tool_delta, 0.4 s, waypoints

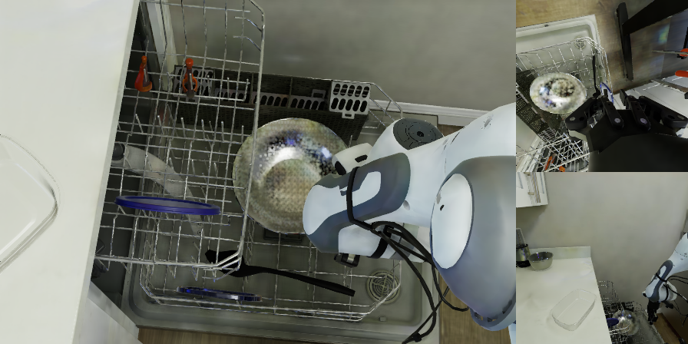R 186 1126 271, -14 97 -19, -28 -22 -93, 34. Camera 852, 3 94 34, 100 -4 0

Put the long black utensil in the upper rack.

R531443680501500499499
